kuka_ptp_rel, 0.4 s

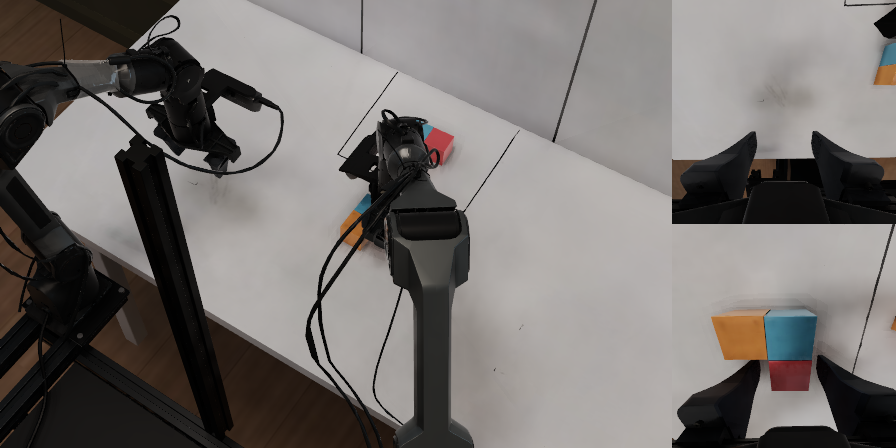R joints 36 135 -103 -2 63 -52, 372 -41 22, -2 -2 -100, 100 -2 -2, 72. L joints -15 83 -53 2 58 -15, 255 243 135, 7 -2 -100, -2 -100 1, 72. Camera -371 -396 1270, 47 29 -84, 53 -85 0

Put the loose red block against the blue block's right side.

R: PTP_REL {A1 0.23, A2 -10.45, A3 4.36, A4 0.17, A5 5.75, A6 0.05}
R: GRIP(71.6)
L: GRIP(72.3)
